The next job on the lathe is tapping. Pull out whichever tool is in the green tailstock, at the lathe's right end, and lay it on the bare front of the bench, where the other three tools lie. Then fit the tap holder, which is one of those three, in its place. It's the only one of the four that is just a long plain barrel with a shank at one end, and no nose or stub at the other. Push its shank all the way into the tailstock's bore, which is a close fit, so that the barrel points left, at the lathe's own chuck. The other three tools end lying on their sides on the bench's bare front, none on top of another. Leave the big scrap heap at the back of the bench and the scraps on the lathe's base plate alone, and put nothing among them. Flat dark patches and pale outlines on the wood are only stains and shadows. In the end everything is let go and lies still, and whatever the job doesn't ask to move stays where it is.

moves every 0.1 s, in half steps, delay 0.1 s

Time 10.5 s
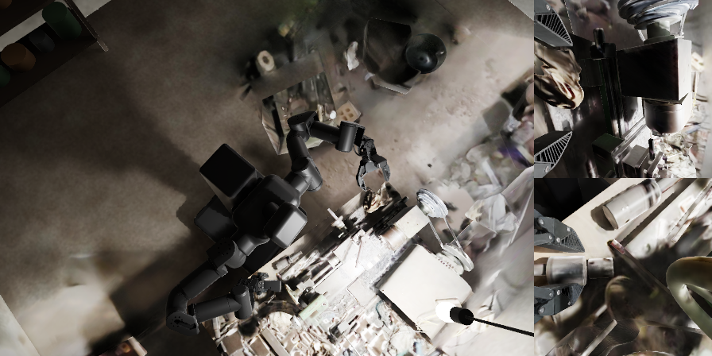C575 R505954231529596503496504400043e418860209 L633897336534558426409501459108e544893408

R500500498500500500514
R500500498500500500513
R500500498500500500511
R500498496498502500505
R496488494
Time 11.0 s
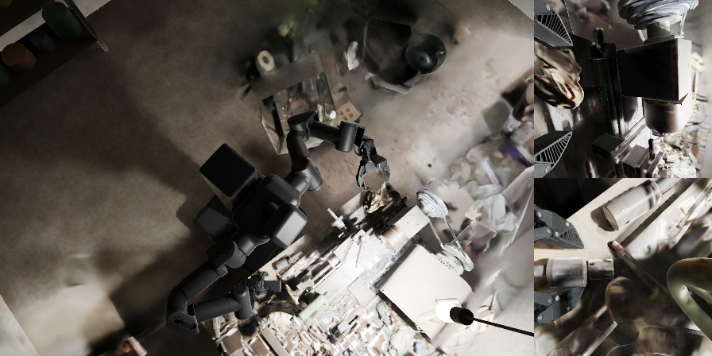C575 R505954231529596503496505400054e417860209 L633897336534558426409501459108e544893408

R494478496
R494452498502500500500
R494432498506500500500
R508430506512500502500
R519434515518502503500
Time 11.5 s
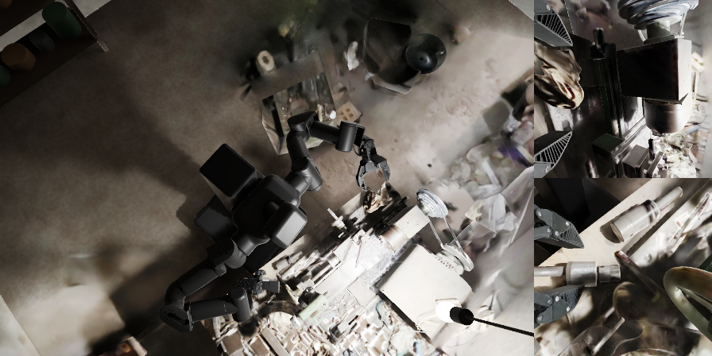C575 R502944234527596510495511401054e416860212 L633897336534558426409501459108e544893408

R525444533526504509500
R532450549533506515500
R538466569533510521500e590452429
R541480583533514523500
R539494591523506521500
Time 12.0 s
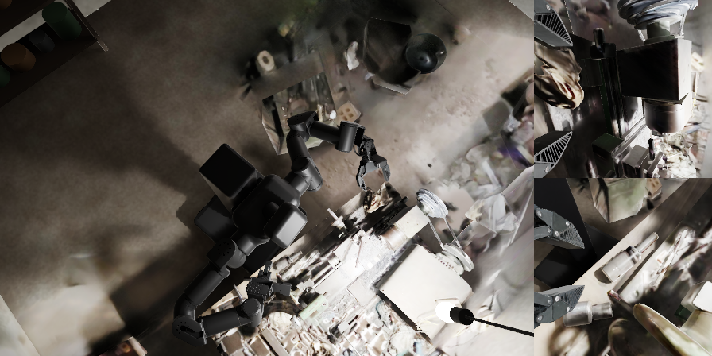C575 R510930249517592536485539409054e432851198 L633897336534558426409501459108e544893408

R543504583509498520500
R544508571492486512500
R544510555480476505500
R545506532468464501500e672482492
R544508512460458499500e673482512
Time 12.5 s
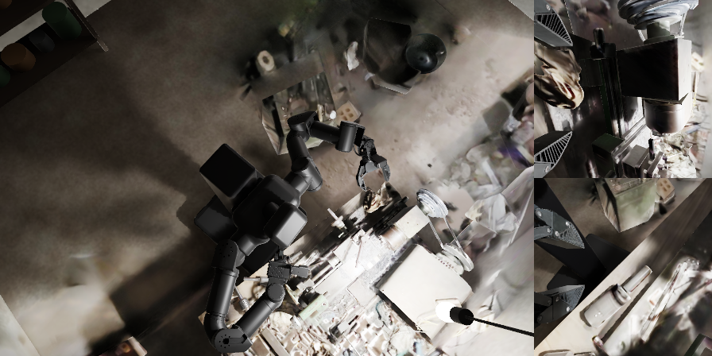C575 R522931266503594534487534407054e468843188 L633897336534558426409501459108e544893408

R542508495456452498500
R531508477452446498500
R525508467452446500500
R517508465454450502500
R509508472462460501500
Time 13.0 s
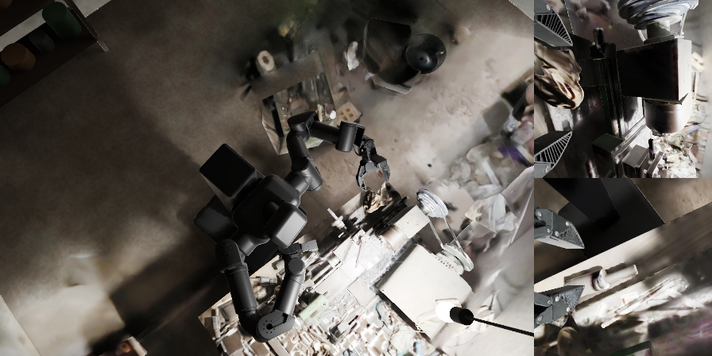C575 R529934262497600493530495405054e505836197 L633897336534558426409501459108e544893408

R503508478470468501500
R502506486480478501500
R502504490488486498500e529478531
R504502494494494498500e513480518
R504498494
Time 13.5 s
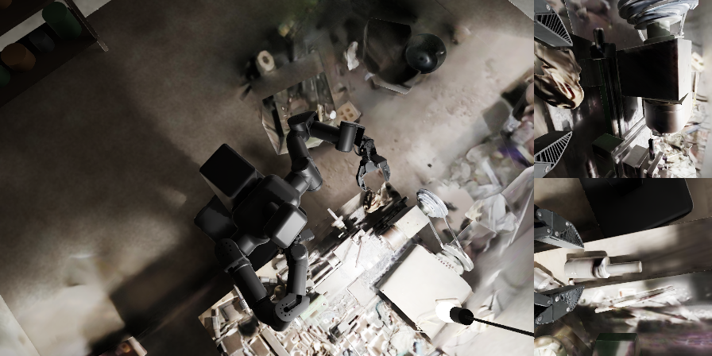C575 R529936259499597474549478416054e519832207 L633897336534558426409501459108e544893408

R504498496
R504498496
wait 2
R502508498
R502516498
R500534496500498500500
R498548496
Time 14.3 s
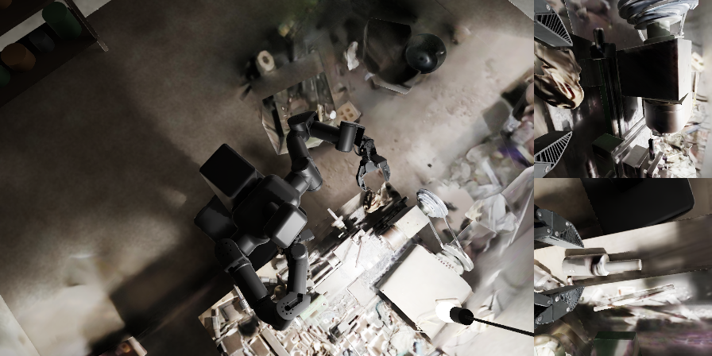C575 R530938258500596473550476417054e520832208 L633897336534558426409501459108e544893408

R496552494500498502500
R496550494
R496540492
R496534494
R498522496
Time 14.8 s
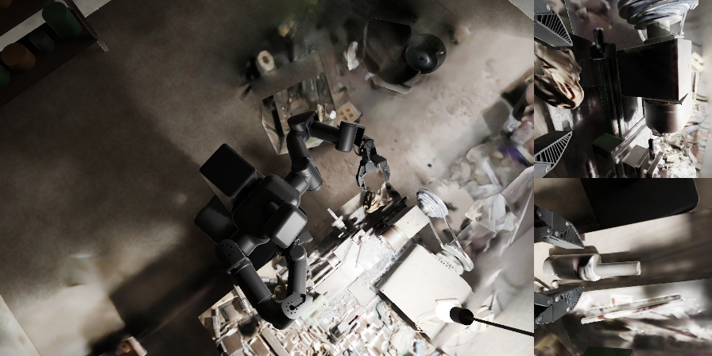C575 R530949256501596473551476417054e522840207 L633897336534558426409501459108e544893408

R498514498e496526492
R500508500500500500460e494522492
R502504502500500498460
R500504506502500500460
R498506506502500500460
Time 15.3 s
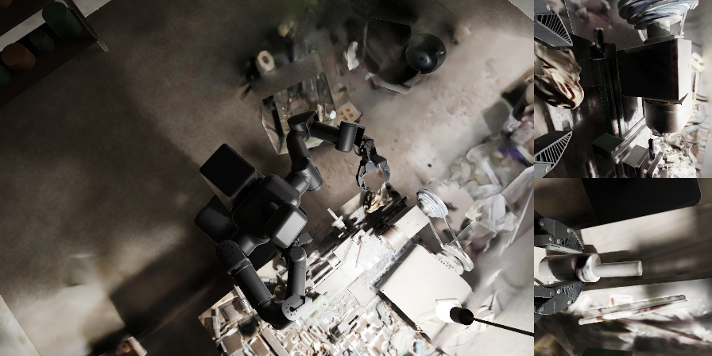C575 R530951254501596471551475418041e521844206 L633897336534558426409501459108e544893408

R498506506502500500460
R498506506502500500460
R498506506
R498506506
R498506506
R498506506
R496492506
R496480508
R500448512508498496490
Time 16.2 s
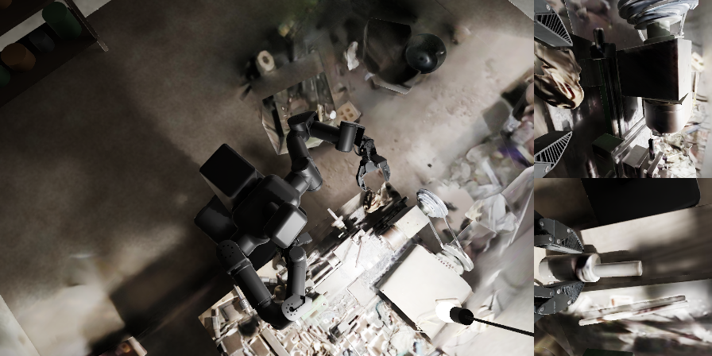C575 R529950255500596472551476418041e520843205 L633897336534558426409501459108e544893408

R512422512512496488490
R527414517527488473490
R539416523541480463490
R545418520545472460490
R547422520543468463490
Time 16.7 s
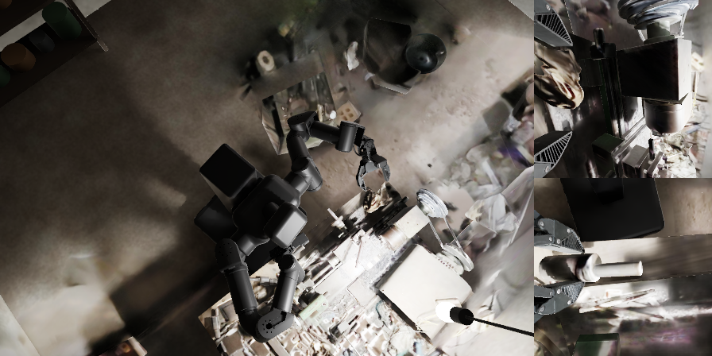C575 R533933260519598497558487420041e501836195 L633897336534558426409501459108e544893408

R543430515531466473490
R536438511521464481490
R534442509510460488490e464520493
R532442505504458492490e490516496
R534442509498456494490
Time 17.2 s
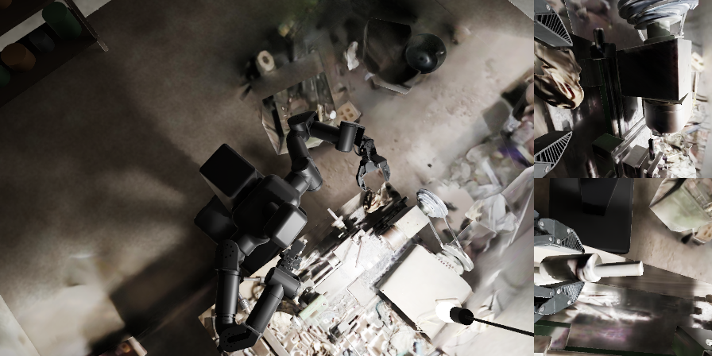C575 R540918264527592528582493443041e478839188 L633897336534558426409501459108e544893408

R534442501490454492490
R532442499482448491490
R532442493474446487490
R534446485465442483490
R535450475459440481490
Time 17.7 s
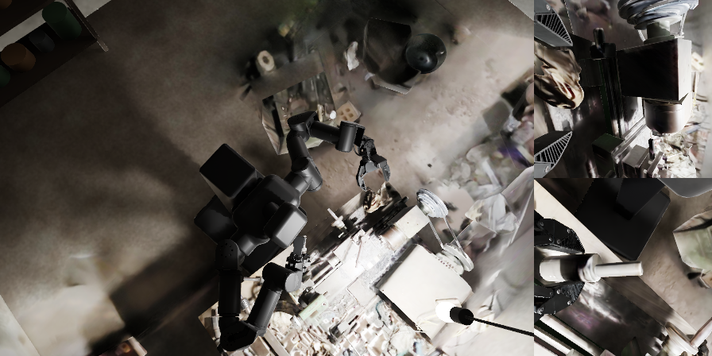C575 R547905263519595525598484488041e481834189 L633897336534558426409501459108e544893408

R541456465455440476490
R547460456455440472490
R550462448457440467490e452492498
R556462442459440463490e444514492
R558464446463440463490
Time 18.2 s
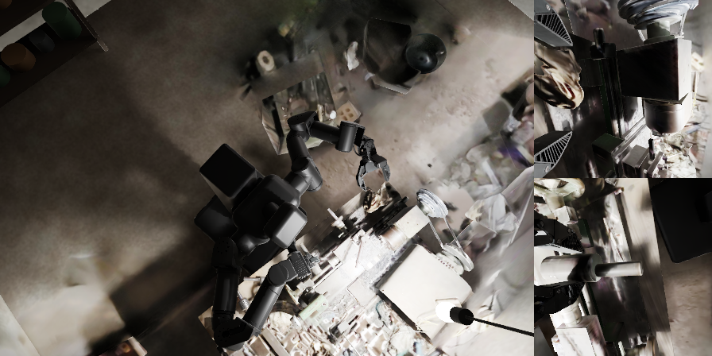C575 R558895254535594501579469552041e475825191 L633897336534558426409501459108e544893408

R558466448463438465490
R564468452465436467490
R567472456465436471490
R567476464465434477490e526508497
R569478472463432483490e552502498
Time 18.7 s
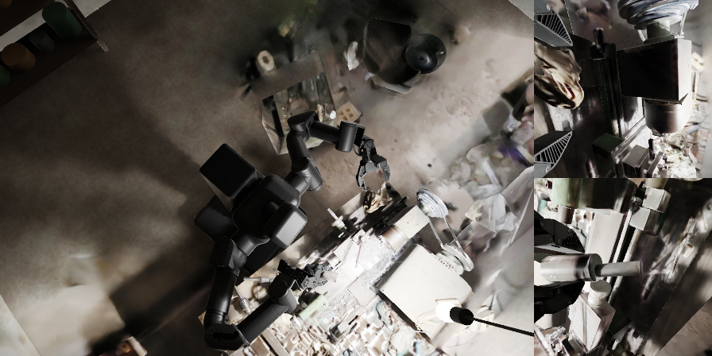C575 R572889243560580503523480595041e468828190 L633897336534558426409501459108e544893408

R572480488462432493490
R572480496458432501490
R570476504454438506490
R566474508452446506490e614466544
R550480512464458503490e585480537
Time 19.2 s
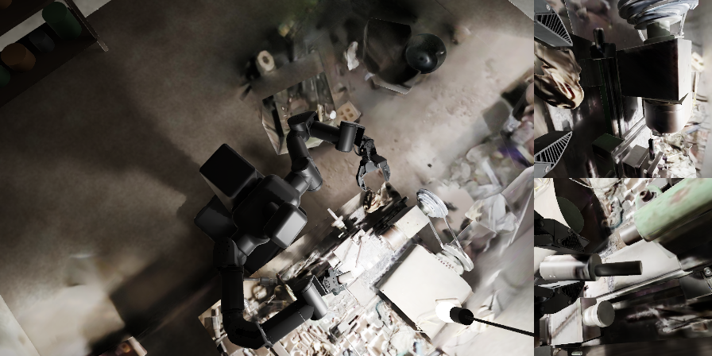C575 R587888240554584508462516591041e489822194 L633897336534558426409501459108e544893408

R537488517476472503490
R522496503486488498490
R514500506496494496490
R510500500
R508498500
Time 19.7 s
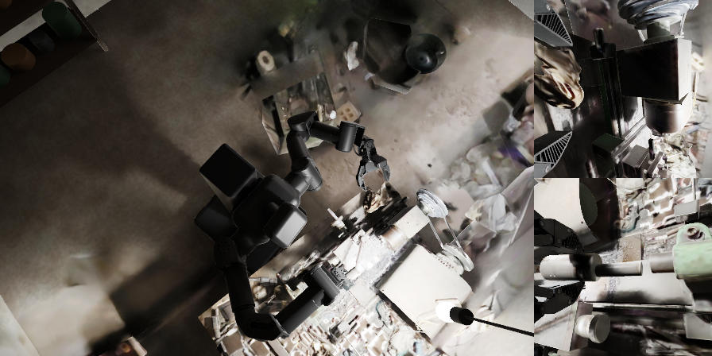C575 R593889241550586503446528579041e500820200 L633897336534558426409501459108e544893408

R506494502
R506492500
R506490500
R506490502
R508490502
R508490502
R506490502
R508490502
R508490502
R508490502
R506490500
R506490500
R506492502
R506492502
R506492502
R506492502
R506492502
R506492502
R504494500
R502496500
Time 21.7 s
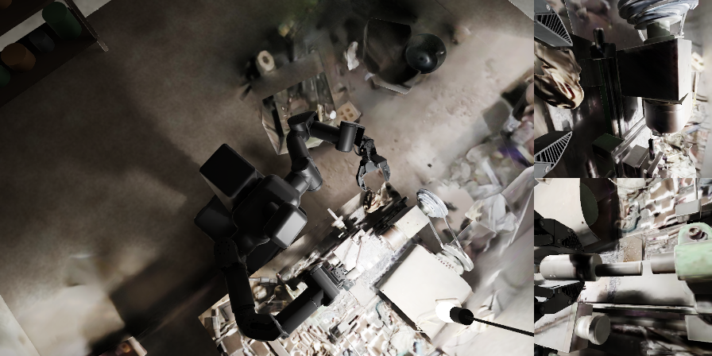C575 R593889241551586504446528579041e500820199 L633897336534558426409501459108e544893408

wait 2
R496496494
R490496488
R485496484
R488498488
R492498492
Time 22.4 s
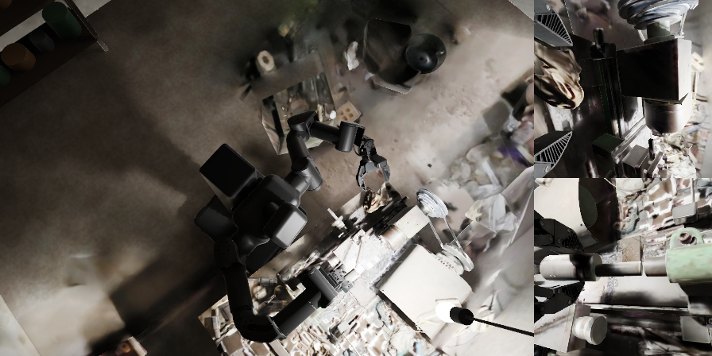C575 R592888239552586504447529580041e498821198 L633897336534558426409501459108e544893408

R494498494
R494498494e492488502
R494498496e492486504
R494498494
R494498494498500502490
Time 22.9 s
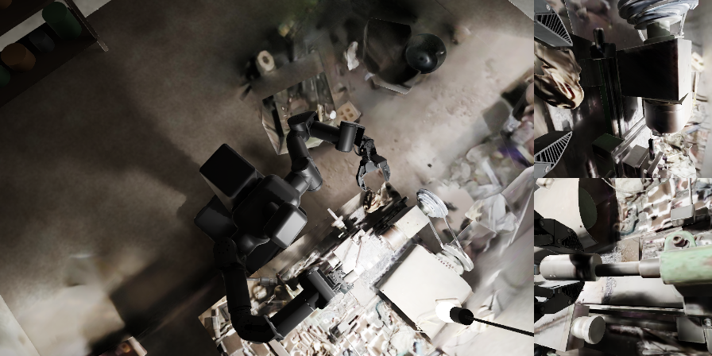C575 R591887238552585504446529579041e496819198 L633897336534558426409501459108e544893408

R496498494
R498498494496502504490
R498500494494502506490
R500502494492500506490
R500504494492500506490
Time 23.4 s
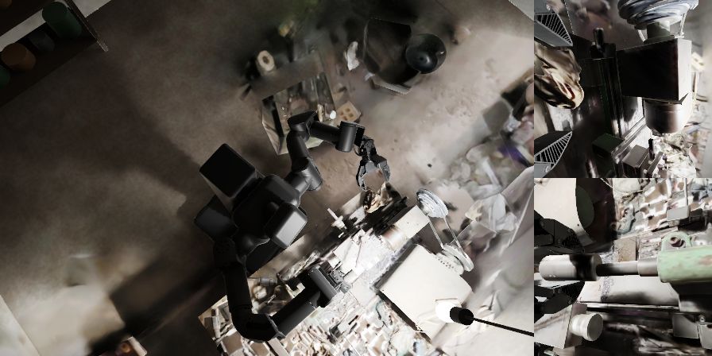C575 R590887238549587502445529579040e498817200 L633897336534558426409501459108e544893408

R500508492492500510490
R498512490490502512490e521470527
R498514490488502510490e519468529
R496514488488500510490
R491512484492500510490
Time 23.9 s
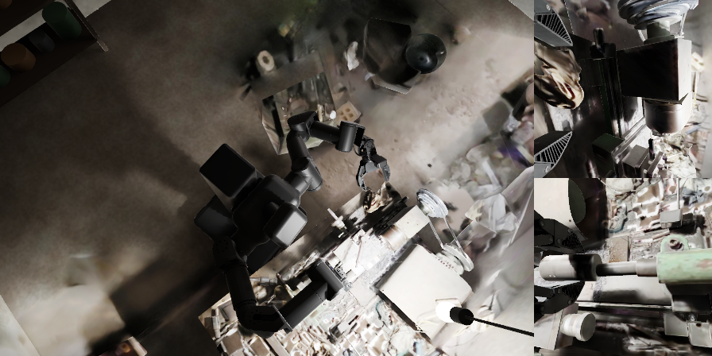C575 R589890238541591496442529576040e502813205 L633897336534558426409501459108e544893408

R487512482492502508490
R485508480494502504490e492482508
R485506480e482482503
R483504477
R483504477498504502490
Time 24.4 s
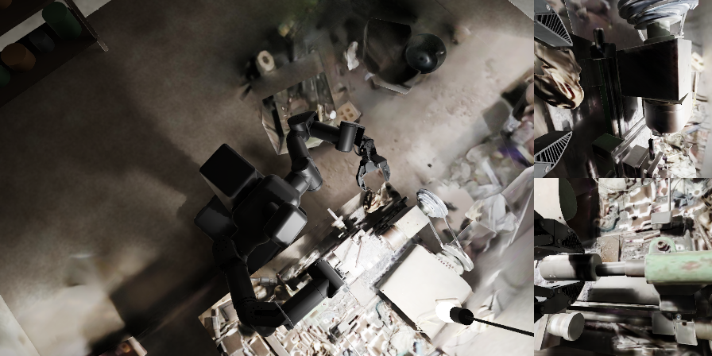C575 R586892236537593493441529575040e503810207 L633897336534558426409501459108e544893408

R485504478
R485502480
R483502481
R483502481e478488497
R483502481e478486499
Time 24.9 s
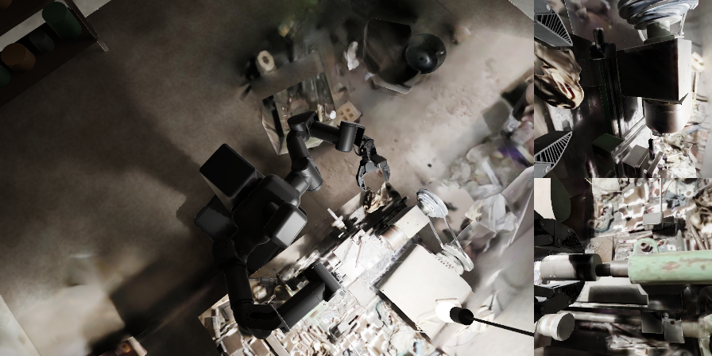C575 R583893232536593493442529576040e499810205 L633897336534558426409501459108e544893408

R485502480
R485502482
R485502484
R487502484
R487502484
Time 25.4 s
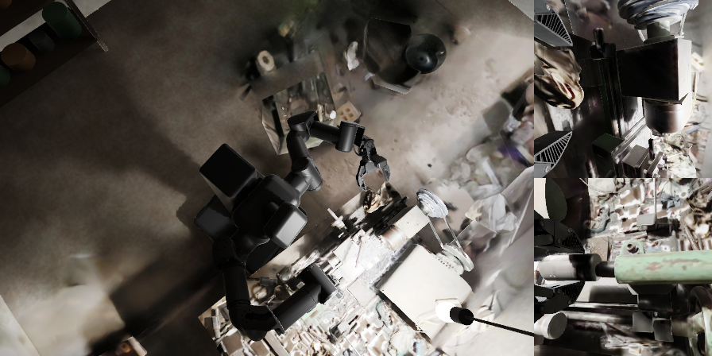C575 R580893230537593493442529576040e495809204 L633897336534558426409501459108e544893408

R487502484
R490502486
R492502488e490492502
R492502488e492490504
R492502486
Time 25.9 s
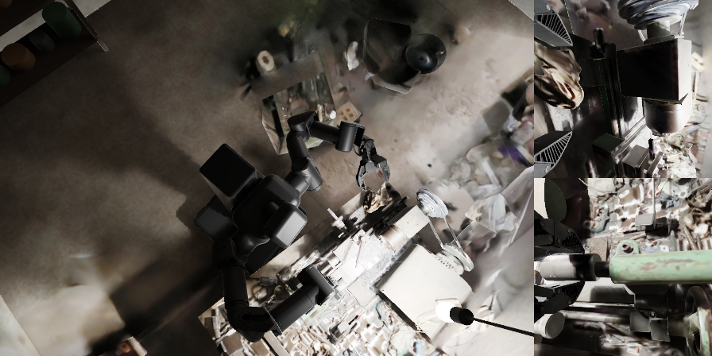C575 R579893229537593494442529576040e493809203 L633897336534558426409501459108e544893408

R492502488
R492502488
R492502488
R492502488
R492502488
R494502490496502502525
R498500492496502502525
R500500494498500502523
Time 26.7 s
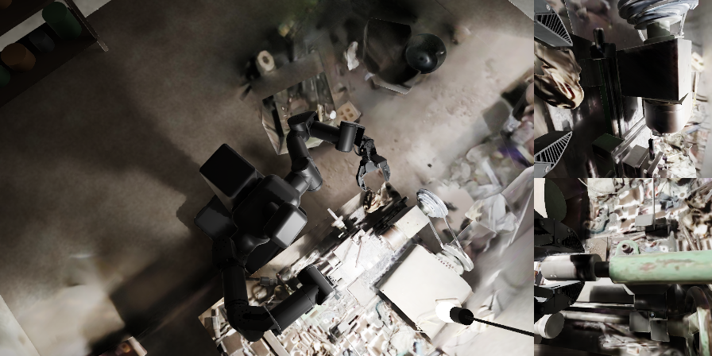C575 R579892229538592492442530576048e493808204 L633897336534558426409501459108e544893408

R498506502500500504510
R490498502
R484490503
R476468503
R470452503
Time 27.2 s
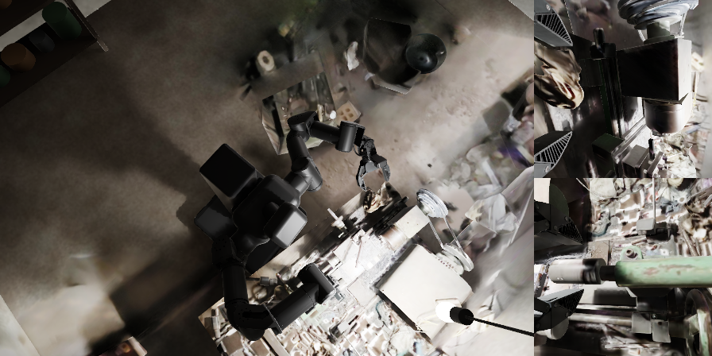C575 R579889229537592492442530576064e493806205 L633897336534558426409501459108e544893408

R470442503
R470442503
R474450503
R476460501e469470519
R480476501e473472519
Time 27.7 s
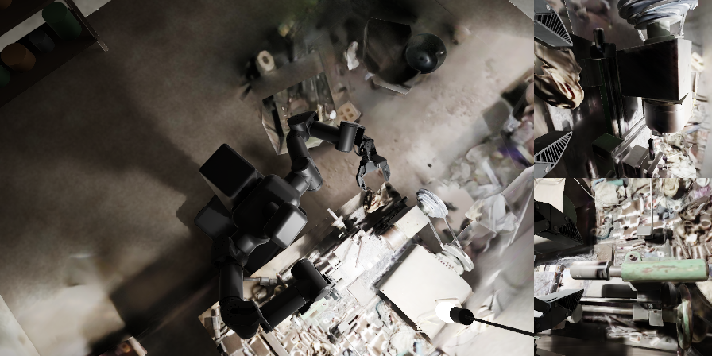C575 R574874231537592492442530576064e487800208 L633897336534558426409501459108e544893408

R484488495
R488502494
R490508496
R490510494
R490510494
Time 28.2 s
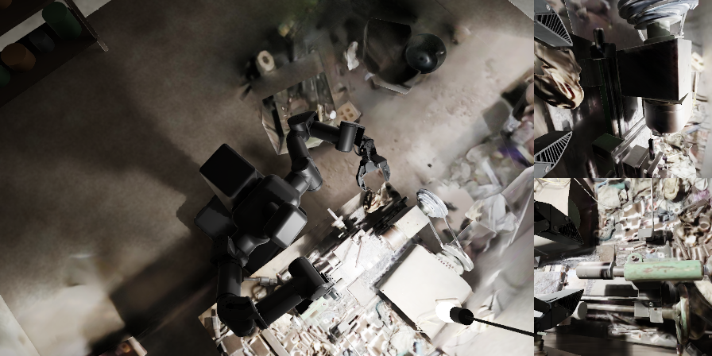C575 R572871231538592492442530576064e483797210 L633897336534558426409501459108e544893408

R490510494
R490510496
R492510496
R494508498
R494508498
R494506498
R494506498
R494506498
R494506498
R494506498
R496506498
R498504500
